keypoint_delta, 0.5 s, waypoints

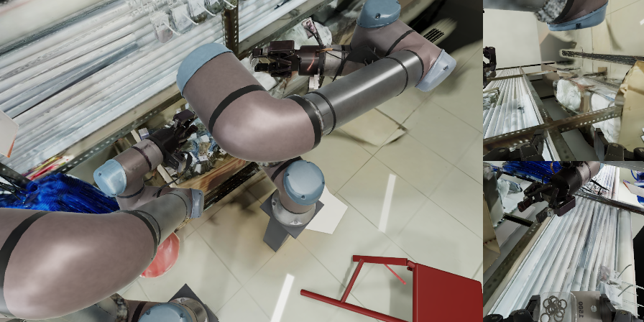R 39 517 582, -99 10 12, -13 -94 -30, 67. L -137 664 492, 54 31 79, -31 94 -16, 60. Camera 1160, 0 88 47, 100 0 0

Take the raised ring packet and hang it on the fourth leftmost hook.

R521423493511494506518567577 L500500500499504500502495501
